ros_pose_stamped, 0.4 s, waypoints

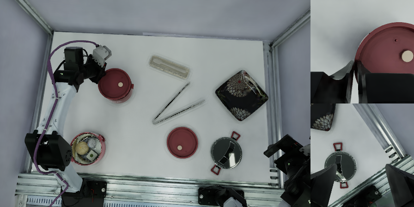R 200 -449 255, 51 -37 -78, -58 -81 0, 89. L 514 249 123, 50 -44 -75, -64 -77 3, 8. Camera 197 -1 1009, 21 1 -98, 6 -100 0
right_pose: {position: {x: 0.2003, y: -0.4490, z: 0.2550}, orientation: {x: 0.898, y: -0.287, z: 0.319, w: 0.102}}
right_gripper: {position: 0.0892}
left_pose: {position: {x: 0.5137, y: 0.2486, z: 0.1234}, orientation: {x: 0.880, y: -0.314, z: 0.330, w: 0.134}}
left_gripper: {position: 0.0081}

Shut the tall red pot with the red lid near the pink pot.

right_pose: {position: {x: 0.2003, y: -0.4490, z: 0.2550}, orientation: {x: 0.897, y: -0.287, z: 0.319, w: 0.102}}
right_gripper: {position: 0.0902}
left_pose: {position: {x: 0.5123, y: 0.2477, z: 0.1077}, orientation: {x: 0.881, y: -0.314, z: 0.328, w: 0.134}}
left_gripper: {position: 0.0000}
